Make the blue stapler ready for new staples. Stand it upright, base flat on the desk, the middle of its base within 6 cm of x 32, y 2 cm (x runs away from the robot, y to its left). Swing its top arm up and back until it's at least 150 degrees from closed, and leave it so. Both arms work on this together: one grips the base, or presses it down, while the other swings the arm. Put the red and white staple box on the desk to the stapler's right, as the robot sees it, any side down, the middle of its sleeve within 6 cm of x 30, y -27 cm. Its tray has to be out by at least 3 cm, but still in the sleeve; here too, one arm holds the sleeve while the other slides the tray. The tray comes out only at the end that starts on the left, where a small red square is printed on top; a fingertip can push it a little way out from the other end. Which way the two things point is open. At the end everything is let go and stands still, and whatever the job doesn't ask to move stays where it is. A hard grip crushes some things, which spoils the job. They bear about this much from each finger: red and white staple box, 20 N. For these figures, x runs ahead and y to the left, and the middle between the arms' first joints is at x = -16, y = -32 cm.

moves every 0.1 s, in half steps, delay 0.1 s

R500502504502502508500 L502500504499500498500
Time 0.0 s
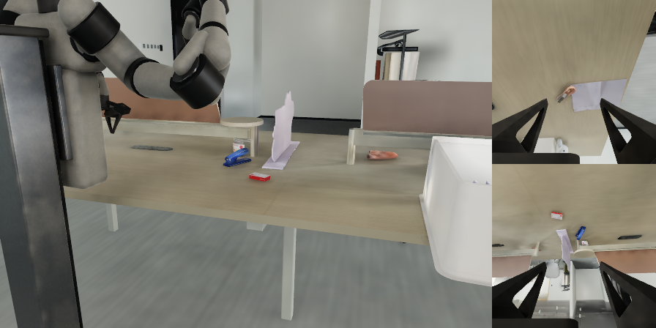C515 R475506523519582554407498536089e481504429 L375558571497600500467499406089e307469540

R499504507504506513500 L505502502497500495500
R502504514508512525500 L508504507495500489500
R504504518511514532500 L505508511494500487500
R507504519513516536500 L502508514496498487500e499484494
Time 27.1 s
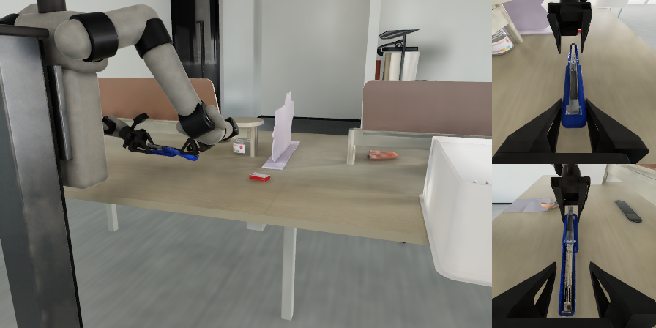C515 R442576589415547525529500596055e471530488 L412578596583550474470501405038e321509548

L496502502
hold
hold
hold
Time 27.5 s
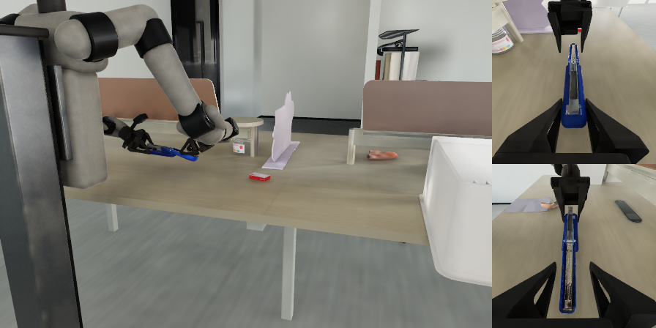C515 R442576589415547526529500596055e472530487 L411578596583550475470500404038e321509547

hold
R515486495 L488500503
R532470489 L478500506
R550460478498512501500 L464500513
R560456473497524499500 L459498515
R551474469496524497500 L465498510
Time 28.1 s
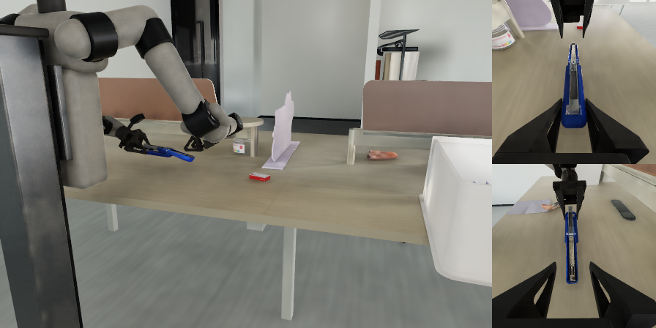C515 R450569586418548532537501593055e475529481 L405578599582551475471500404038e319508547

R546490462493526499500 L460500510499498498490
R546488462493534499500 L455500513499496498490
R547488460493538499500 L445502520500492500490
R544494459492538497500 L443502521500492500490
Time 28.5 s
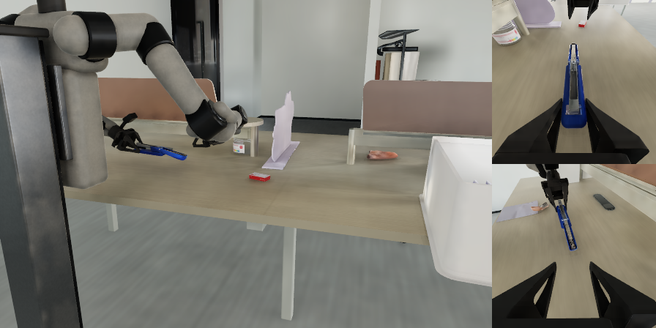C515 R461566579428551548557504582055e480528467 L396578602583551478474500403038e317507546

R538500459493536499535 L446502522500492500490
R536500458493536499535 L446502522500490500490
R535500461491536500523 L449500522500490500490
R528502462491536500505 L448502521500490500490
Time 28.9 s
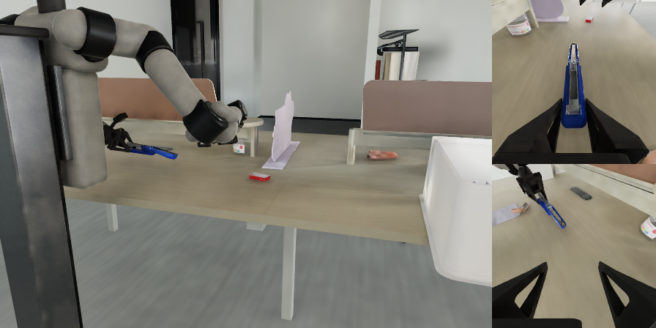C515 R469565572445555563577506563089e480528454 L386579607584552484481499402038e314505545

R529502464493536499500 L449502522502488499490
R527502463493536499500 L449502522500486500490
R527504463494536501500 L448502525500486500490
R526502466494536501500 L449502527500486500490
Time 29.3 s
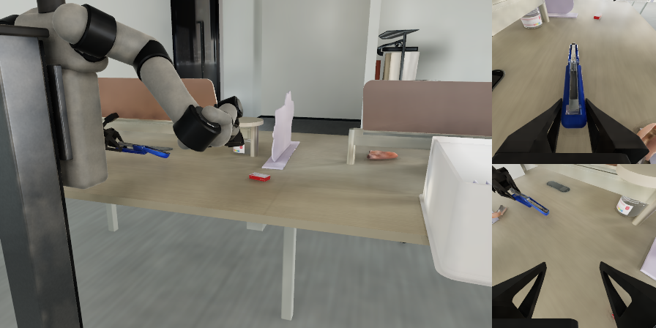C515 R477566565464560572591506540089e476530446 L376580612584553491491499400038e312505544

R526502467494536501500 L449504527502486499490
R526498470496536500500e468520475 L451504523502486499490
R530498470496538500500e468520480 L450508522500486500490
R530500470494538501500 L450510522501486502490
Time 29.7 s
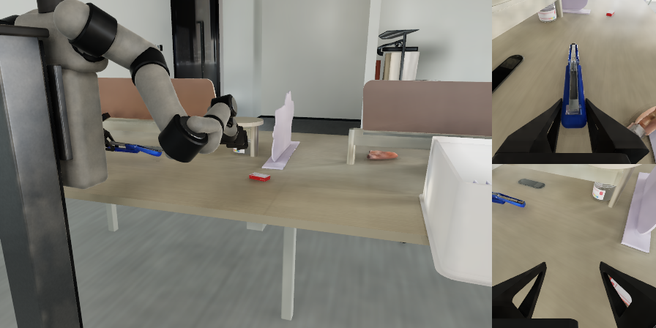C515 R484567559486564575599506514089e469535441 L365581617584554501501499400038e311505543

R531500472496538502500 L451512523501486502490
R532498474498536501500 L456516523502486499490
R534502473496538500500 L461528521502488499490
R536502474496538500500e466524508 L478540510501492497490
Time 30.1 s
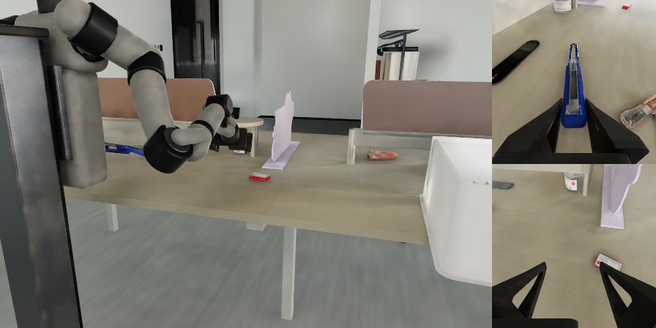C515 R492568552507568573599504486089e461540440 L353583624582556511513501401038e312507543

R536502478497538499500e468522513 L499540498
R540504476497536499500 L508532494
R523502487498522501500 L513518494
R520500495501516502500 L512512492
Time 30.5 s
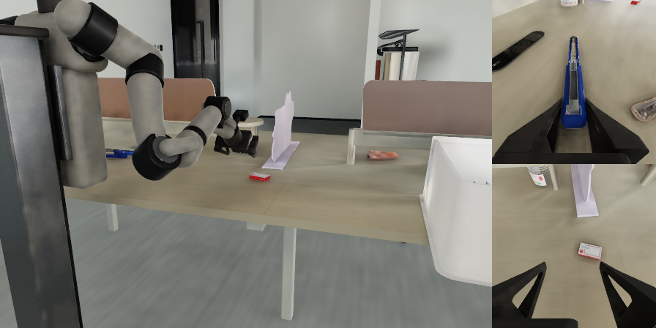C515 R499569547525570567593501464089e455544443 L352589624583554513515501401038e316512544

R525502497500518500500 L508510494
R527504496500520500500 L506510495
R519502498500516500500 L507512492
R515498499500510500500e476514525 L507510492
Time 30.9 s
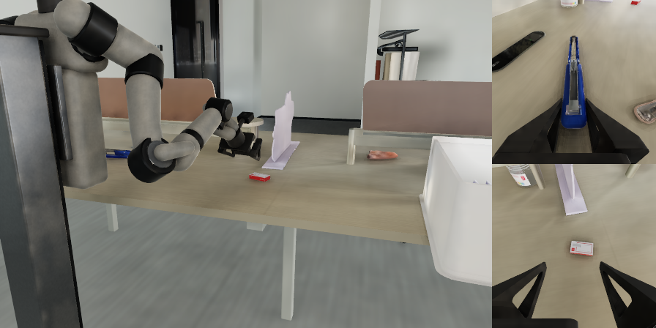C515 R504571545533571563588501453089e451547446 L352589625583554513515501401038e317513544

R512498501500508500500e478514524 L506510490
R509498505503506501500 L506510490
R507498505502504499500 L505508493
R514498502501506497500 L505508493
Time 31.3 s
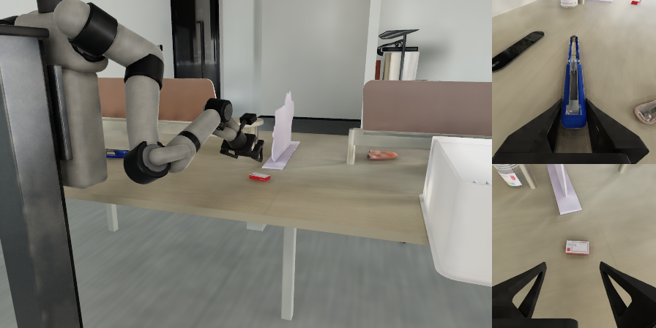C515 R506572545535572560586500450089e448549449 L352589625583554513515501401038e318513545

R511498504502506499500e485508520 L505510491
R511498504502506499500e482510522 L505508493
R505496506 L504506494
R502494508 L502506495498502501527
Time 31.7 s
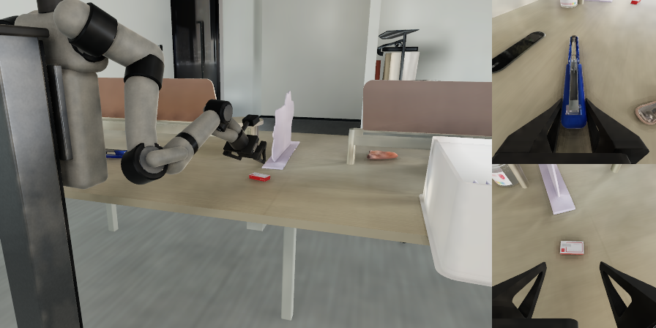C515 R508572544539571558584499446089e446550451 L353589625583554513515501401038e318514545

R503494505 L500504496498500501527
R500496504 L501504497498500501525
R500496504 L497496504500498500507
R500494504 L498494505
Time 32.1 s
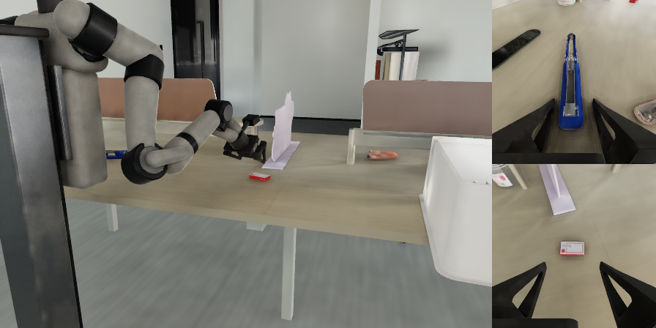C515 R508572544538571559584499446089e446550451 L353591623583555511513500401063e318514544

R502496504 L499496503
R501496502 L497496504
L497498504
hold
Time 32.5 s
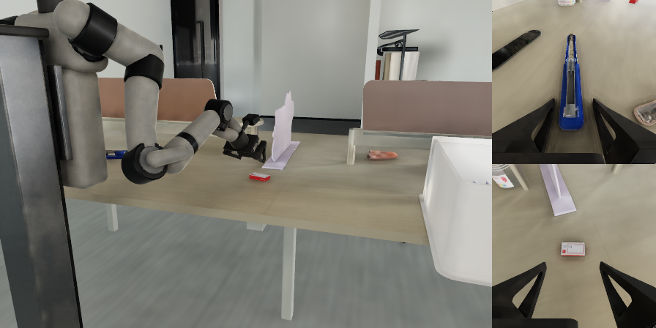C515 R508572545538571559584499446089e447550452 L353590623583555511514500401064e317513544

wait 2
R508516516500502500495 L500488500
R517532532500502500495 L497474499
R523546542500502500495 L489454501
R526544536 L484448503
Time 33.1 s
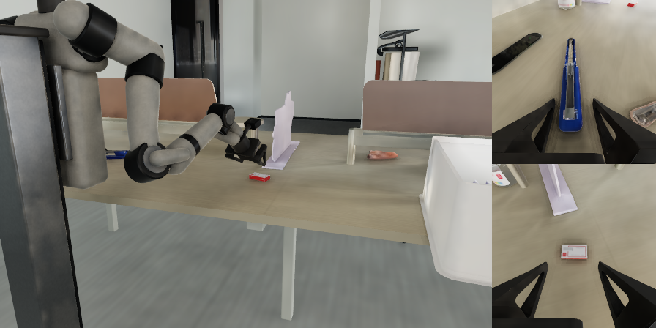C515 R510578550538571559584500446084e448550455 L354586623583554511514500401064e314510544

R518532524 L484460503
R513526518e492504526 L488466503
R512526516e488506526 L494468501
R506528517 L494470501
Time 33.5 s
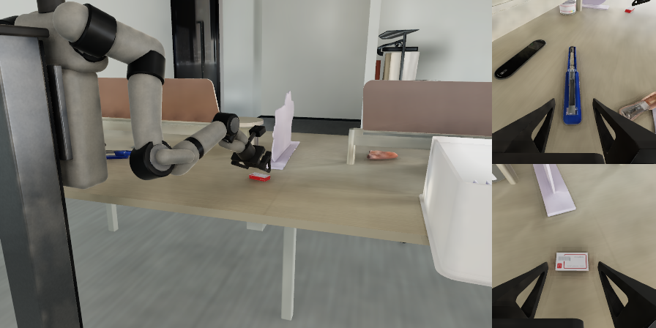C515 R513584554539571558584499445083e449550459 L352579623583554511514499401064e309504542

R504522513 L493472503
R505516511 L495478503
R503510510 L496486502
R501508506 L496488502
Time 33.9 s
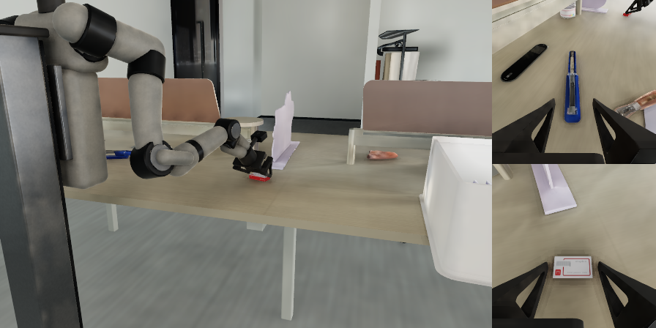C515 R514588556539571558584499445083e448550461 L351575623583555512514500401064e307501542

R502508504 L498488501
R502508504e492504511 L498486501
R502508504e490504511 L496484502
R500506504 L496486502
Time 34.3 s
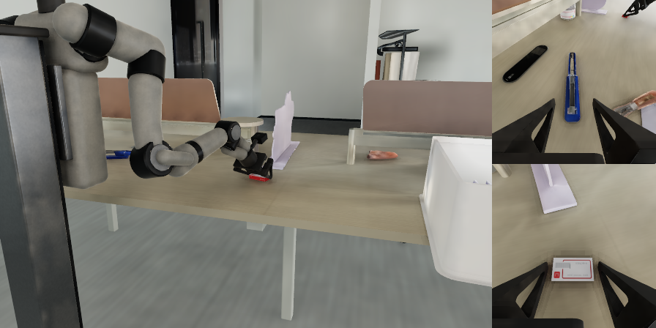C515 R514590556539571559584499445083e448550462 L351574623583555511514500401064e306499542

R502506504 L496486502
R502504504500500500495 L499490503
R501502502500500500495 L499494503
R501500502500500500494
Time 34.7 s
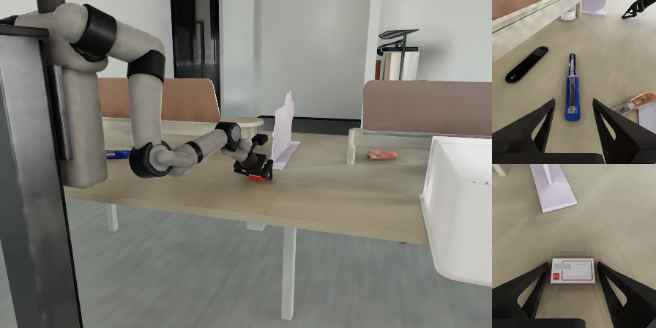C515 R515590556539571558584499445078e447551463 L351572623583555511514500401064e306498541

R498500501500500500494
R498500501500500500494
R500500500500500500494
R500500500500500500494
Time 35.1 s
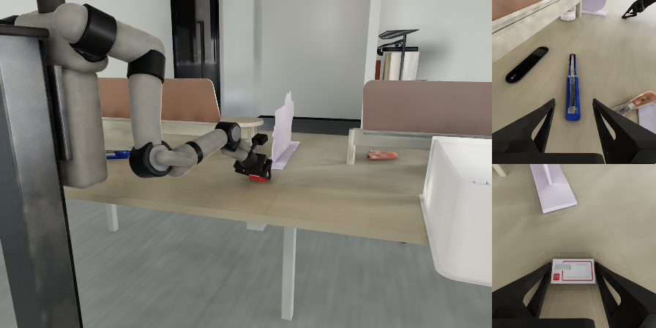C515 R515590557539571558584499445070e447551463 L351572623583555512514500401064e306498542

R500500500500500500494
R500500500500500500494
hold
hold
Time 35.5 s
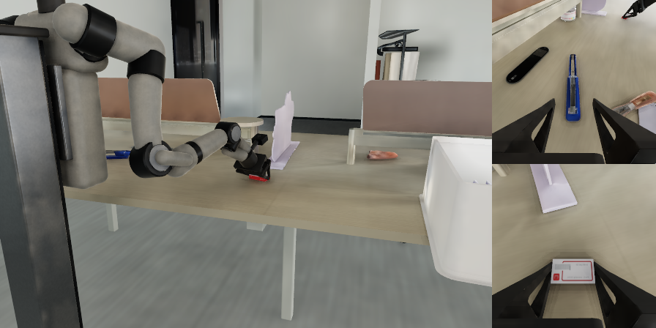C515 R515590557539571558584499445064e447551463 L351572623583555512514500401064e306497541

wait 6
R489480501 L510500493
R479460499500498500500 L520500486500502500500
R457458512500492500500 L531500481
R441470520501488502500 L533498480500504500500
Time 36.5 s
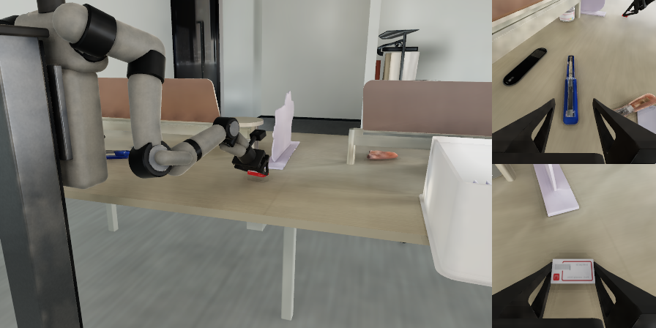C515 R512584558539571559585498447064e446551463 L354572621583555511513500401064e305496541

R426482522499488503500 L534498479
R459490507 L519498489
R457494512500492500500 L519500489
R446496517498490501500 L523498484501502502500
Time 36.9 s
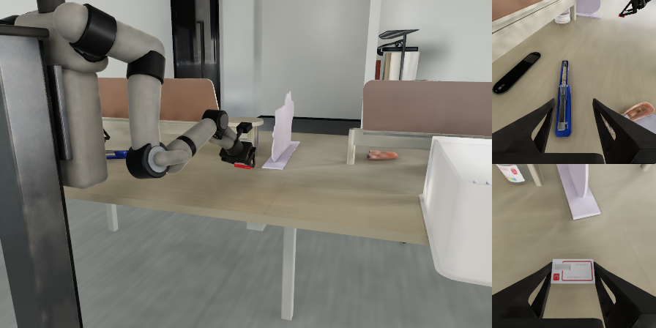C515 R501581562534571562588500453064e445551463 L359572618583555510512500401064e304494541

R428494526498486501500e480504505 L533498477
R460496515500492500500e483504506 L521498488
R461496516501492502500 L519500489499502503500
R447500519500490500500 L525502483
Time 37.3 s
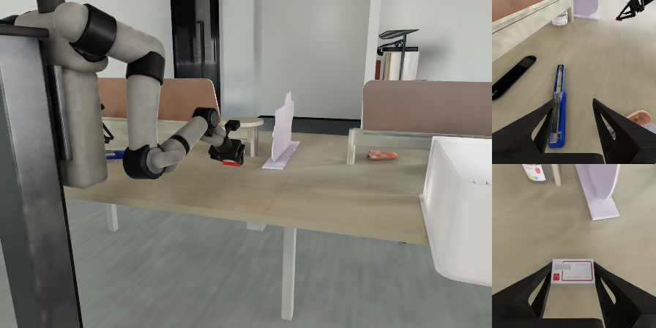C515 R491580566529571564591500459064e443552463 L364571615583555510512500401064e304493540

R427496528500486500500 L535500476501504502500
R461496516499492498500 L522500485
R466498516499494498500 L518502487
R453498523499490498500 L523502484501504502500
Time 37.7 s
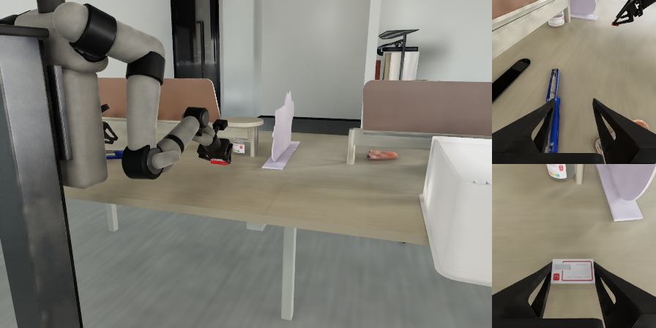C515 R480580571524571566594499466064e442552464 L369571612583555509511500401064e303492540

R430496534501484502500 L535502476501506502500
R462498518500492500500e482502513 L523502487
R467498518499494498500e480504514 L524500486
R448500525500490500500 L530502483
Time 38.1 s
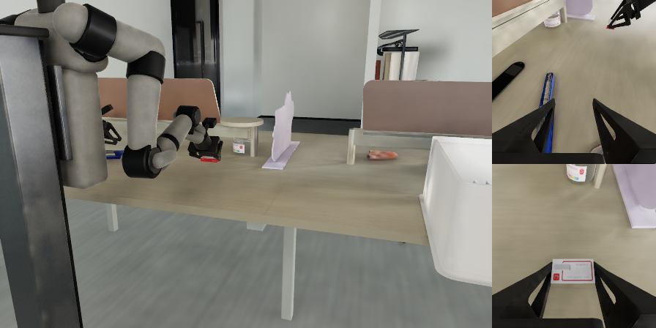C515 R470579576520571568596498474064e440552467 L374571610583556508509500400064e303491540

R424504532499486503500 L540504476501504502500
R465500519500494500500 L524502486
R468498522501494497500 L523502489500504500500
R455502526501490497500 L532502484
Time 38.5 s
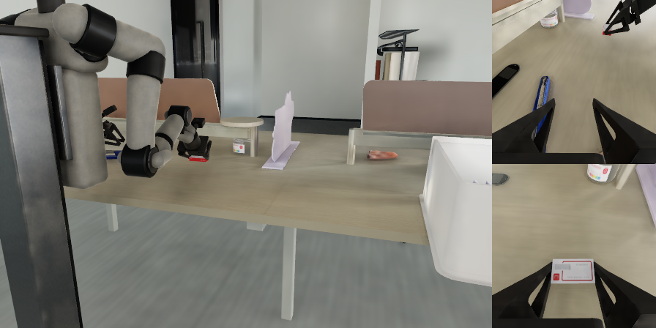C515 R459580580513572568598500481064e438552470 L378571607582557507508500400064e304491540

R431502536500484500500 L544504477500504500500
R462496523500492500500e482500518 L532502483
R468498522502494499500e479500517 L527502487
R449506527501490502500 L532504484501504502500
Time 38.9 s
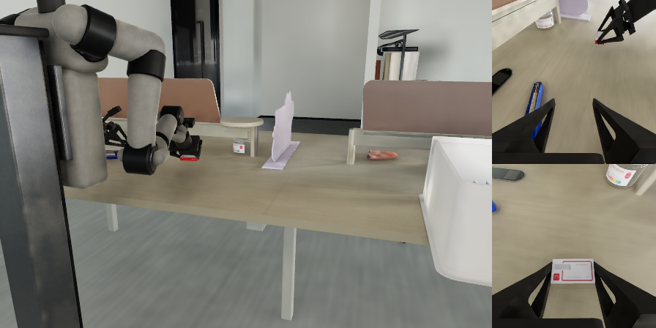C515 R449580586509571570599499489064e437551473 L384572604582557506508500400064e304492540

R425512529499484503500 L544506477
R459502522502492499500 L533502486
R469504524504494498500 L530502488
R455520526501490497500 L532506484
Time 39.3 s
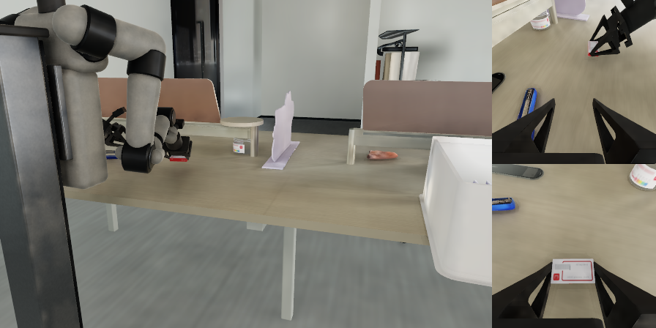C515 R438582590502571570600500497064e435551477 L389573601582558505507500400064e305493541

R437528530500486500500 L545506478500504500500
R461528521500492500500e478498515 L555510476
R489530514e478502506 L558512477502506499500
R499526503 L564516476
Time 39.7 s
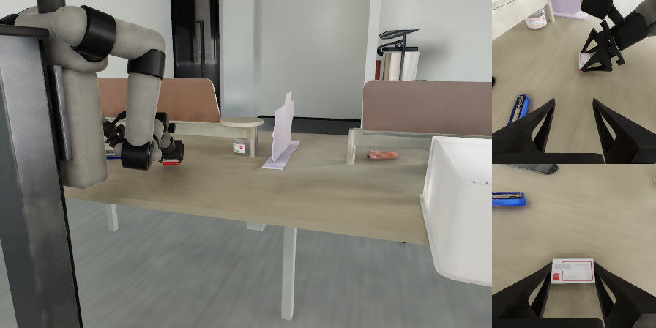C515 R430588595498571570600499504064e433550479 L397575597581558504505500400064e307496542

R498522496 L563520479
R501512497 L552520484
R504506498 L540518487
R502504499500500500527 L519514493
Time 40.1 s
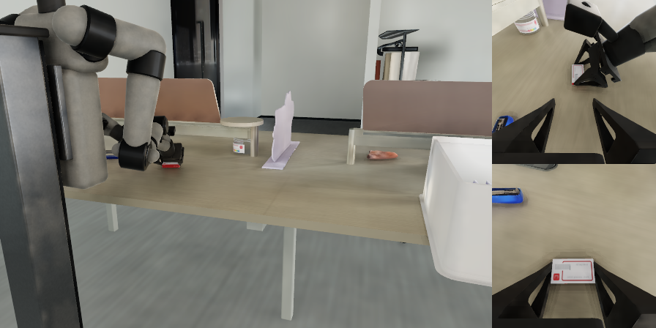C515 R429590595498571570600499504064e432551480 L407577595582557503503501400064e311500543

R502504499500500500527 L506510495
R501506497500500500518 L501506497
R503506496 L501506497
R503504496 L501506497
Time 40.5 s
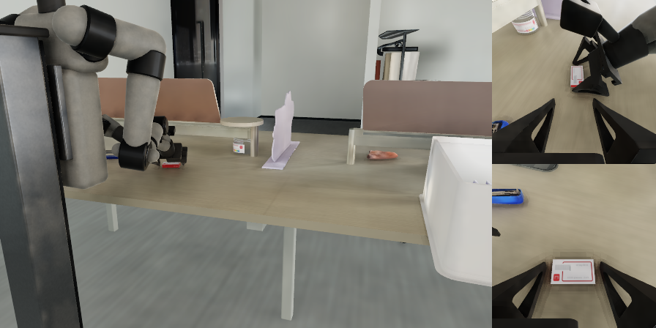C515 R429590595498571570600499504089e432551480 L408578594582557503503501400064e311502544

R501504497 L502504499
hold
R501478497498500505500
R502454499495500509500
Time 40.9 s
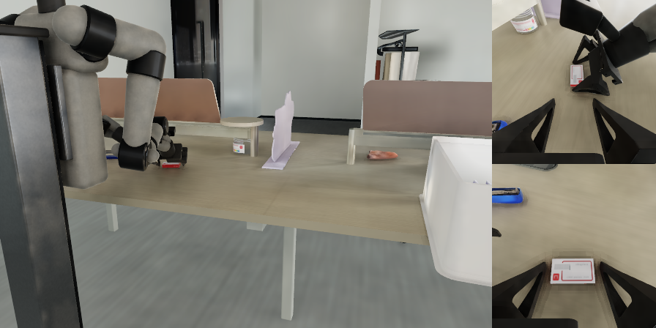C515 R429591594497572569600500504089e432550480 L408579594582557503503500400064e312502544

R506432499491498522500
R507428501490496534500
R513434505490498538500
R505452502487496537500
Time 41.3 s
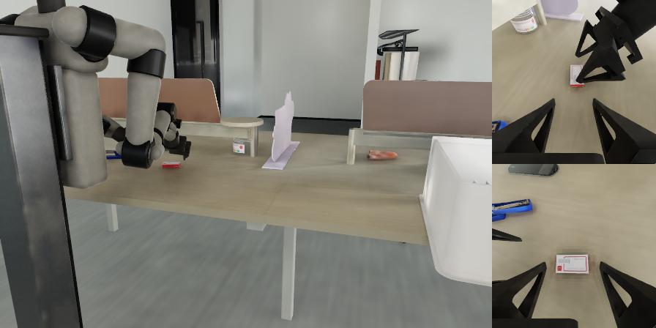C515 R432580593482576563598520503089e434549484 L408579594582557503503500400064e312502544

R504466498485494538500
R505470497487496537500
R505478497487496537500
R501484497486494540500
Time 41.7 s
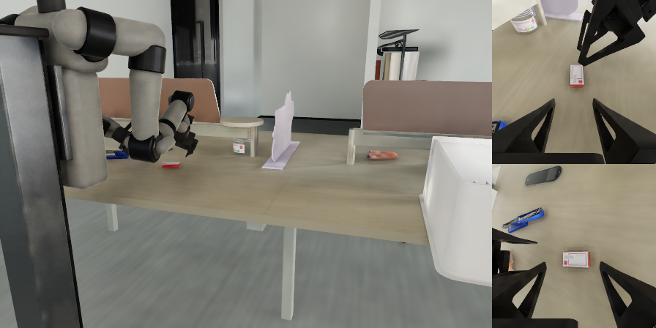C515 R434576591461575554589545502089e438547490 L408579594582557503503500400064e312502544

R505488497485494538500
R508486498485496538500
R511492495483494535500
R517502490483494535500
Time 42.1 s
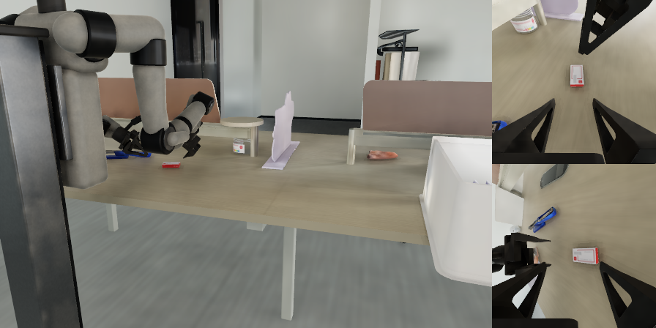C515 R434575590439565544572569498089e447542495 L408579594582557503503500400064e312502544

R515504490483494535500
R514500493485496534500
R512496497492498520500
R509494500494498516500
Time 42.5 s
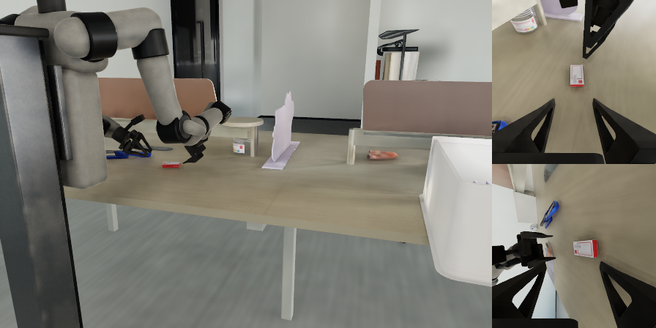C515 R437578588425556536556582491089e456536498 L408579594582557503503500400064e312502544

R504496498493496519500e547462511
R509498500492496520500e555450513
R515498499494498514500
R516496501495500513500
